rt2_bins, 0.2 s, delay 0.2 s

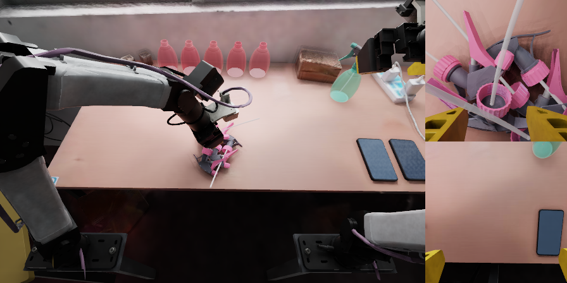R 276 -349 311, 47 2 -88, 1 -100 -2, 94. L 302 -3 70, 24 -34 -91, -88 -47 -6, 46. Camera -80 -6 558, 59 0 -81, 0 -100 0

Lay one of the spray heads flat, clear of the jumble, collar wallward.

0 128 128 128 128 128 128 0 129 126 124 128 128 128 132
